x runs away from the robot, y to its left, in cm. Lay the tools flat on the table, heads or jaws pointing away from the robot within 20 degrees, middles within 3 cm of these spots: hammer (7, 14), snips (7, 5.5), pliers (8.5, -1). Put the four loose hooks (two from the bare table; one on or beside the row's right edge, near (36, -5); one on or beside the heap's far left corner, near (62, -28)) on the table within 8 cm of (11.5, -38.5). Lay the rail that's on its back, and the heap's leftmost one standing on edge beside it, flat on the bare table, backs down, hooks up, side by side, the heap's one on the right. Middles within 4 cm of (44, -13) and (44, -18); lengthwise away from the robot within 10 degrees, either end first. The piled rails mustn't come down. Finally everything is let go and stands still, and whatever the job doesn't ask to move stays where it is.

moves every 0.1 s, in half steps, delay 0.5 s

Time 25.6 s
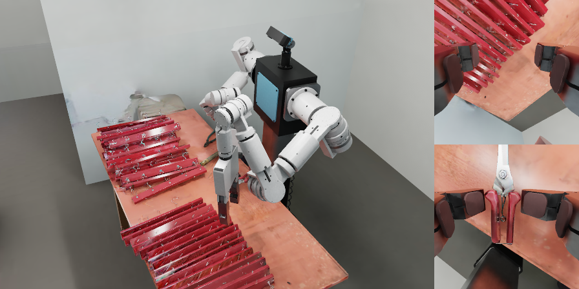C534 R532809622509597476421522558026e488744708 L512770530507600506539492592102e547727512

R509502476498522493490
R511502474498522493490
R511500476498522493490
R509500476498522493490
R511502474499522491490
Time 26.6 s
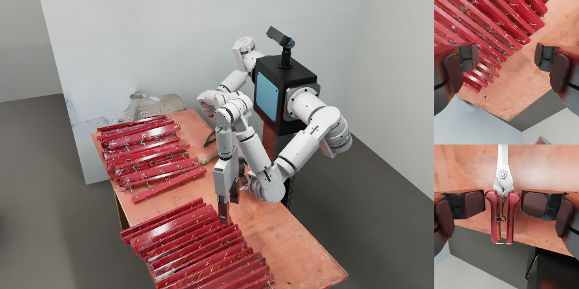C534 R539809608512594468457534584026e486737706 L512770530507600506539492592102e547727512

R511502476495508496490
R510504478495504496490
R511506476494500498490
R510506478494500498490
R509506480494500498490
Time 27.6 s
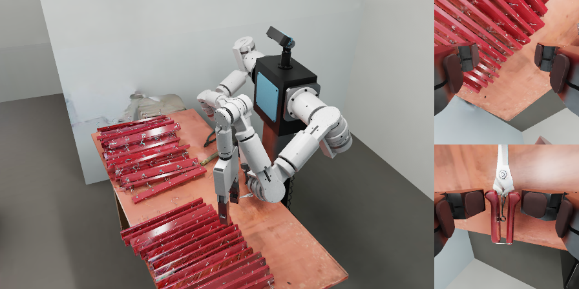C534 R545810595515590458473544586026e486737706 L512770530507600506539492592102e547727512

R506506494
R501510496
R501510498
R501510498e508516503
R501508498e509516503
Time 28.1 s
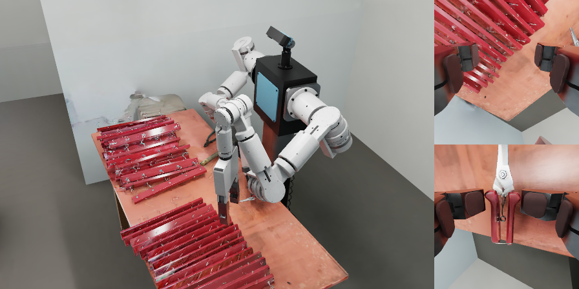C534 R547811592516588455474548584026e488741706 L512770530507600506539492592102e547727512

R502508501
R500508500e508514503
R501506498e508514503
R503506499
R500500500500500500514e504506501
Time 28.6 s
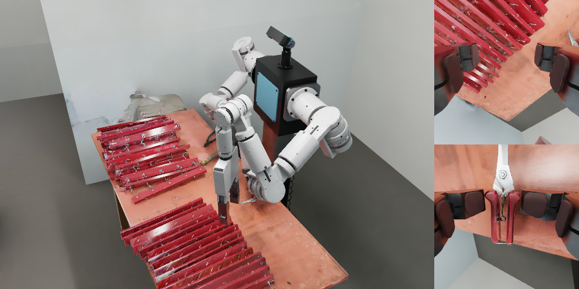C534 R547813591516588455475548584026e489742707 L512770530507600506539492592102e547727512

R500496500e502504501
R500494500500500500519
R498494499
R498494499500500500519
R500494500500500500516
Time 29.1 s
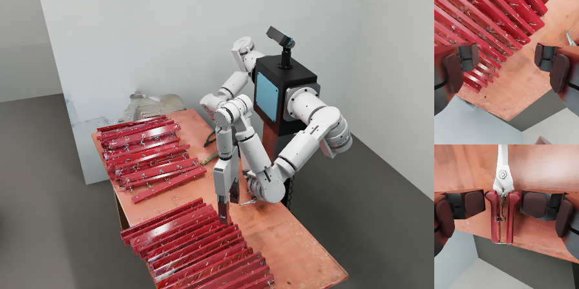C534 R547815590516588455474548584026e489743707 L512770530507600506539492592102e547727512

R500494500500500500522
R498496499499500502516
R498498499499500502506
hold
hold
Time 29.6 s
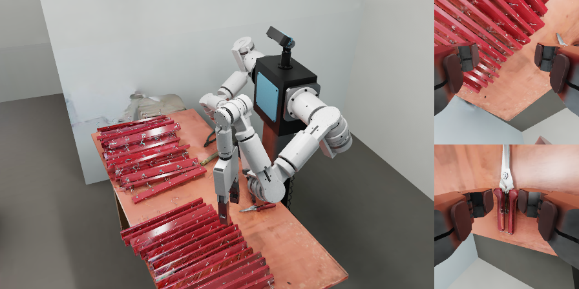C534 R547813590516588455474548584054e489741707 L512770530507600506539492592102e547727512

hold
hold
R498488506
R496478511
R496474511e503512503
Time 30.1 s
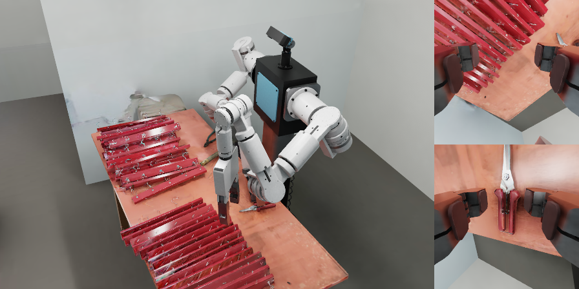C534 R547813590516588454474548584072e488740706 L512770530507600506539492592102e547727512

R496474511e508514503
R498474510
R497474509
R497478509
R493488514502498501500e502504501
R490494522506498502500e502502501
R491494524506498502500
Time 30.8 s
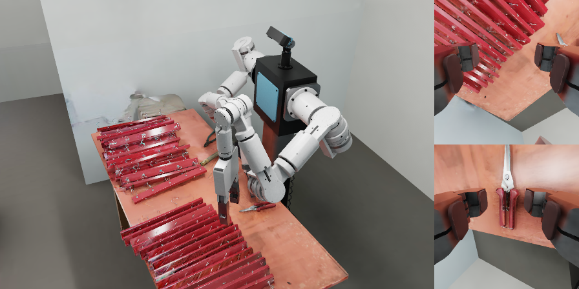C534 R546807593515588454474548584073e487740707 L512770530507600506539492592102e547727512

R489494526505496504500
R489496526505496504500
R489496524507496505500
R487494523507498505500
R489496517e500498500
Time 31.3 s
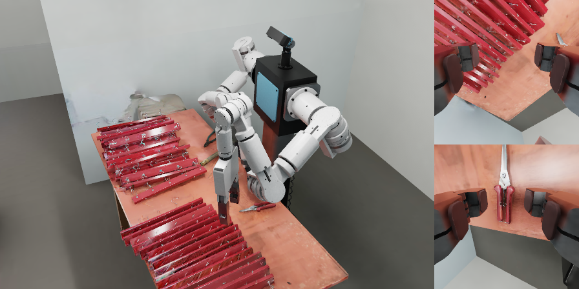C534 R545804597515589457473546584073e486739707 L512770530507600506539492592102e547727512

R493498519504498501500e500502500
R494500523506496502500
R489500526507496505500
R489500526507496505500
R489500526505496504500
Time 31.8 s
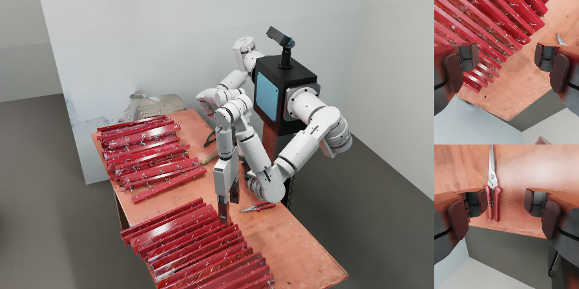C534 R542802604513591462469540586073e485735706 L512770530507600506539492592102e547727512

R489500526505498504500
R489500526507498505500
R490500522508496503500
R490500522504496501500e504512501
R489500526503498503500e506524506
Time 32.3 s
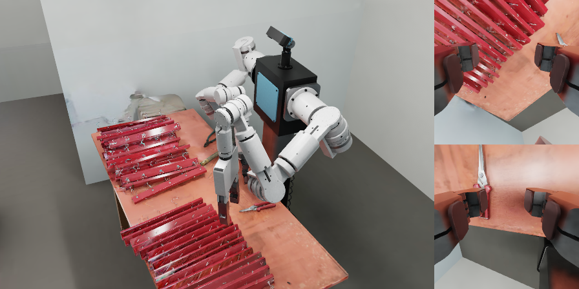C534 R540802610512594467466535587073e484734706 L512770530507600506539492592102e547727512

R492500527504496501500
R493500525
R489500526502498501500e506522506
R489502526503496503500e509524503
R496500524504496501500
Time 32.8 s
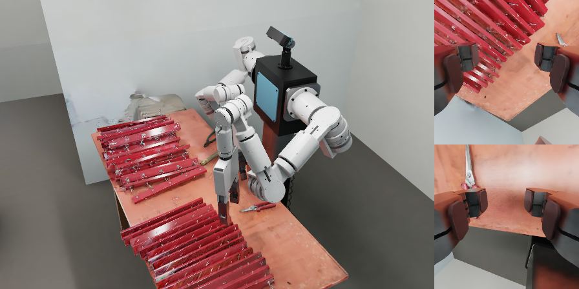C534 R536802617509596472462529588073e483733706 L512770530507600506539492592102e547727512

R492500523
R489500524503496503500
R489500526503496503500e505514504
R489500526504496501500e506520506
R493500525
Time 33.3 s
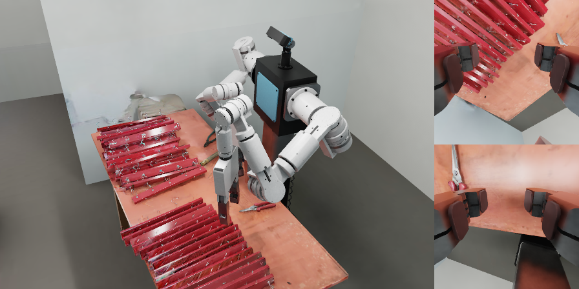C534 R533803624508597475459526588073e484737708 L512770530507600506539492592102e547727512

R491500526502498501500
R489500526503496503500
R489500526503496503500
R489500524e502514505
R489500524502496501505e504516508
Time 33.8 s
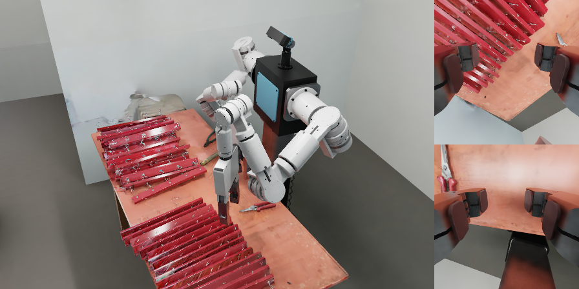C534 R532802630508597478456523587073e484739709 L512770530507600506539492592102e547727512

R493500525504496501505
R491500526504496501500
R489500526
R488502528502496501500
R488502528503496503500
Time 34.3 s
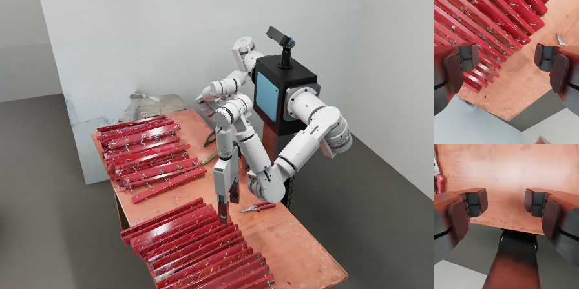C534 R529802637507598481453520586074e483741712 L512770530507600506539492592102e547727512

R489500526e502512505
R489500524502498501500e504514508
R494500523502496501500
R491500524
R489502526502496501500
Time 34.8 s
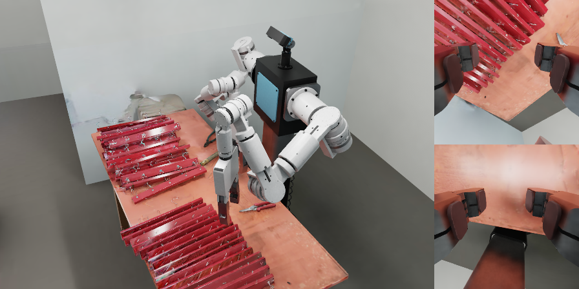C534 R526803644506598483450517585077e481742715 L512770530507600506539492592102e547727512

R488502528
R488500528502496501500
R489500526
R489502526502496501500e503514510
R489502524e506514506
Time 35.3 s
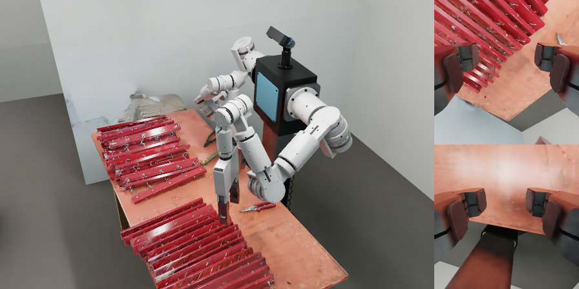C534 R524803650505599485447515584077e481744717 L512770530507600506539492592102e547727512

R494500523502496501500
R491500526
R489502526502496501500
R489502526
R489500526504496501500
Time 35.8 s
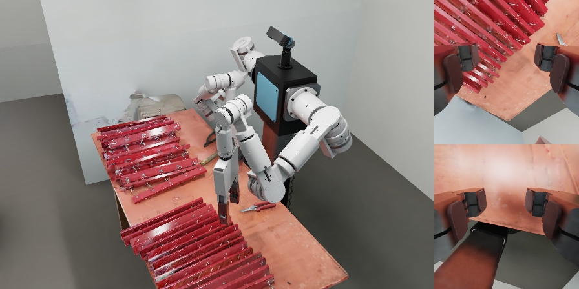C534 R521803657505599487444513582077e479746721 L512770530507600506539492592102e547727512

R489500526e502510507
R489502526501496503500e505514510
R491502524
R491500524502498501500
R491500526502496501500
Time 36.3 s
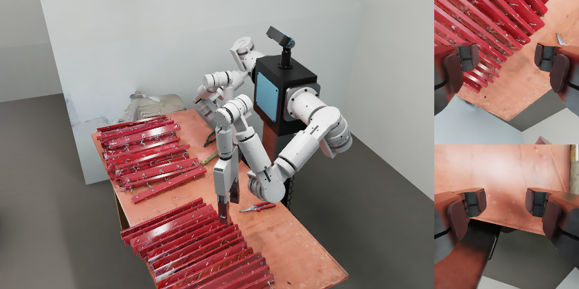C534 R518803664505599489442512580077e478748725 L512770530507600506539492592102e547727512

R489502526
R489502526502496501500
R488502528e503510510
R488500528504496501500e505512508
R491500524
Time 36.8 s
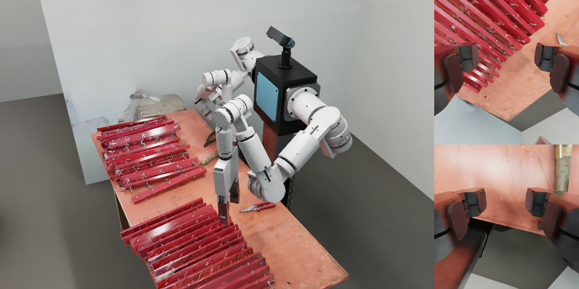C534 R515803670503600491439509579077e478750727 L512770530507600506539492592102e547727512

R492500523502498501500
R491502524502496501500
R489502526
R488500528502496501500
R489500526e505512510
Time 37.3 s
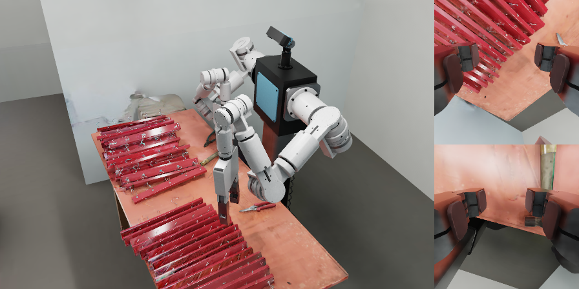C534 R512803678503600493436507577077e477751731 L512770530507600506539492592102e547727512

R489502526502496501500e507514509
R493502525
R491500526502498501500
R489500524501496503500
R492502523501496503505
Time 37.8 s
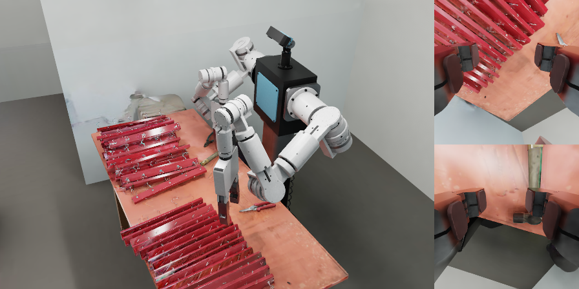C534 R510804684502600495434505575077e476752735 L512770530507600506539492592102e547727512

R495502513502498501505e494496511 Le500500500
R494500511
R492500516
R497500509e494496511 Le500500500
R497500509502498501500
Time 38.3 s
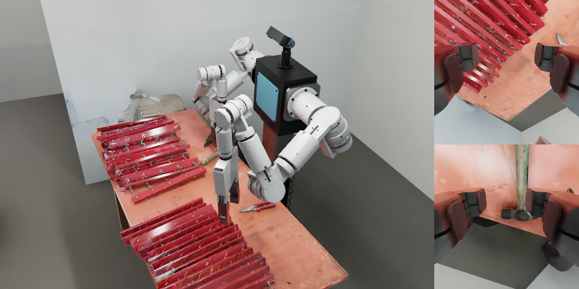C534 R507804691501600496432503573078e476754739 L512770530507600506539492592102e547727512

R493500512
R495500507e497498509 Le500500500
R497500508e500502506
R496500511500498500500
R498500506e495496509 Le500500500
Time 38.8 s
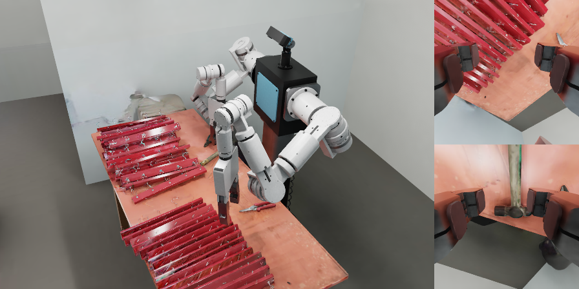C534 R506804694501600497431503572081e474754742 L512770530507600506539492592102e547727512

R498502506
R495500509502498501500
R494500511
R498500506e498500506 Le500500500
R499500504e502504501
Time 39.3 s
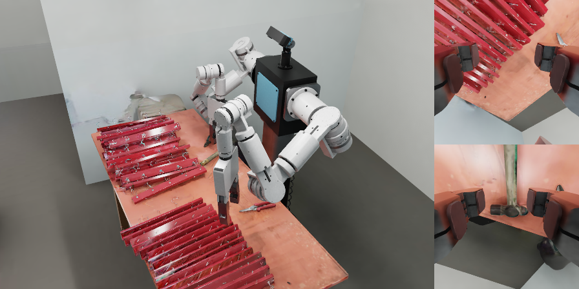C534 R505804696501600498430502571081e473753743 L512770530507600506539492592102e547727512

R498500506
R497502508
R499500504e494494506 Le500500500
R499500504
R496500505499498502500
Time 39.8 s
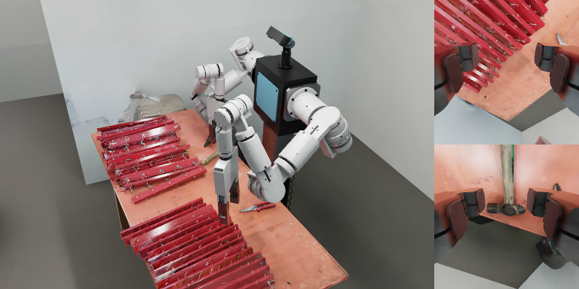C534 R504804698501600499430502571081e473753745 L512770530507600506539492592102e547727512

R498500506
R499500504e506508496
R499500504e506506496
Re494492504 Le500500500
R499500502
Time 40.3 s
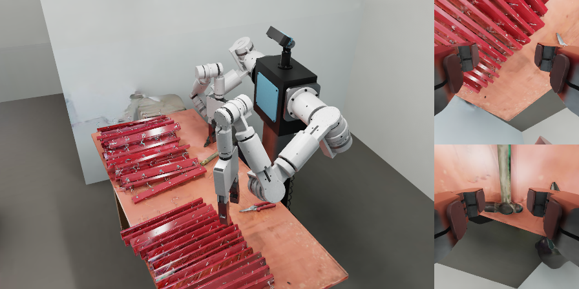C534 R504804700501600499429501571081e472753746 L512770530507600506539492592102e547727512

R496500505502498501500
R498500506
R498500506e508508496
R499502502e499500502 Le500500500
R502502501
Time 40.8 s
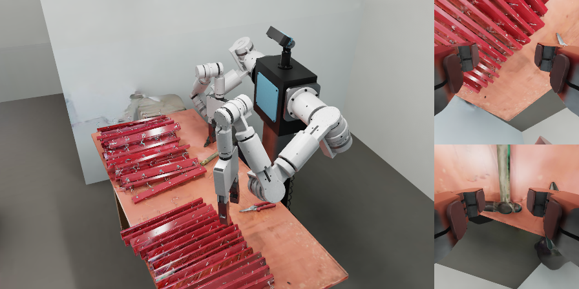C534 R504804700500600498429502570081e472753747 L512770530507600506539492592102e547727512

R496500505
R496500505
Re506506494
Re507506492
hold
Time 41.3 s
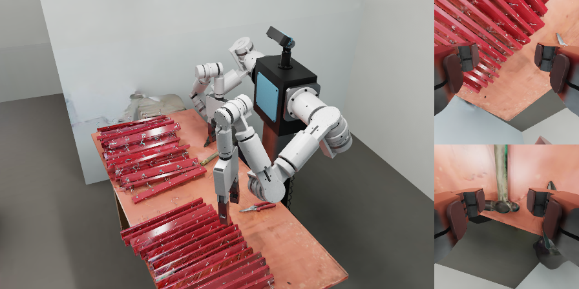C534 R503804701500600499428501569081e472753748 L512770530507600506539492592102e547727512

hold
hold
R502510494502500501485
R504520489500498500485
R504526489
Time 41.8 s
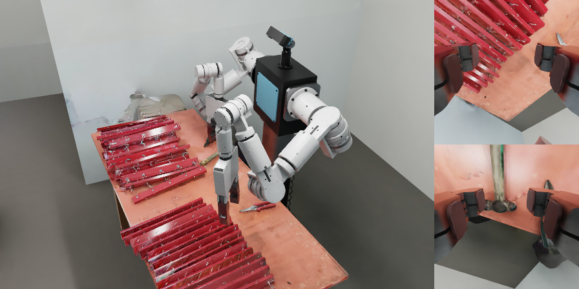C534 R502804703500600500429500570081e472754749 L512770530507600506539492592102e547727512

R502518494e516520497
R502516494502500501487e518520492
R506522489500500500485
R504524489
R505518493
R503516497501498498495
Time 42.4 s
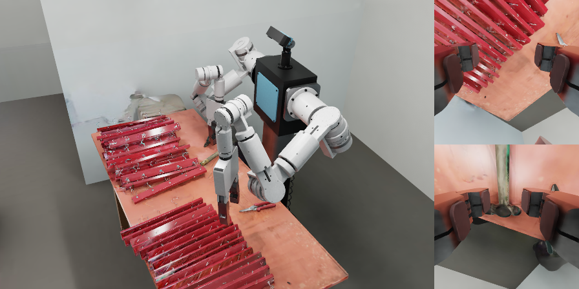C534 R503808700500600499428500569065e474755749 L512770530507600506539492592102e547727512

R501520498501498498494
R500520500e514518507
R500518500e516518504
R503516499
R502510501
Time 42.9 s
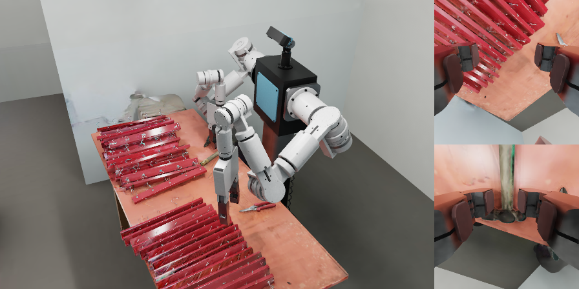C534 R504813698500600499427501569046e477759749 L512770530507600506539492592102e547727512

R502508501500500500492
R500508500500500500493
R500504500500500500469
R500502500500500500466
R500502500500500500481
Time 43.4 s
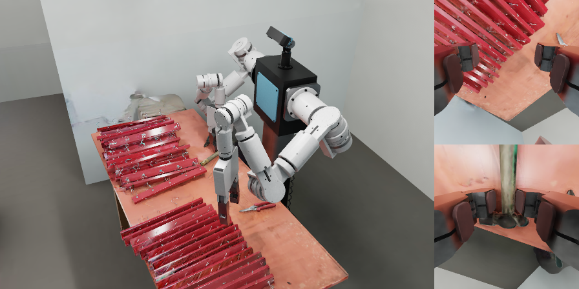C534 R504817697500600499427501568043e479762751 L512770530507600506539492592102e547727512

R499500502500500500495
R500488500
R500476500
R500472500
R501472498
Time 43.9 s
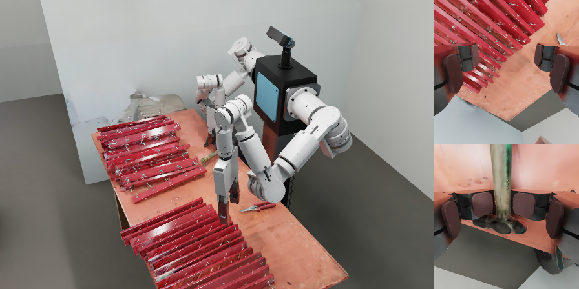C534 R504818697500600499427501568006e479763752 L512770530507600506539492592102e547727512

R499482497
R499494497
hold
hold
hold
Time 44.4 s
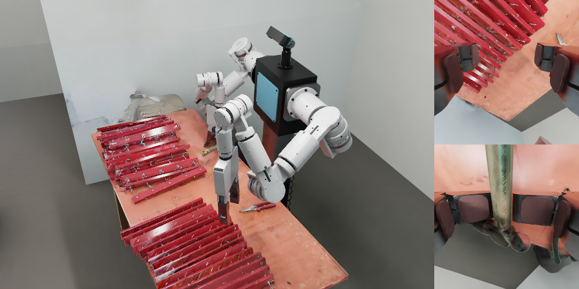C534 R504814698500600499427501568000e478761750 L512770530507600506539492592102e547727512

R502498488498492499500
R506496479496484501500
R507494475494482500500
R506494477494484498500
R504496476494484498500
R505496474494482500500e506506496
R507494475492482499500e508508495
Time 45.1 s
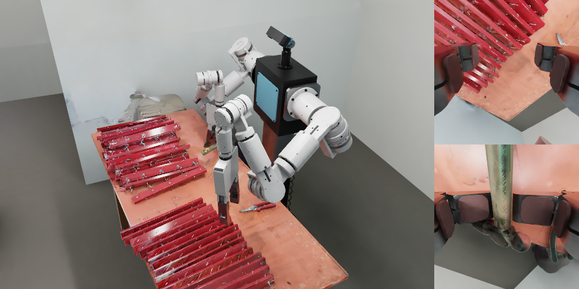C534 R504813697500600499425501566000e478760748 L512770530507600506539492592102e547727512

R509496476492484497500
R506498477496484499500
R507496475496482501500
R506496472496482501500
R505496474497484501500
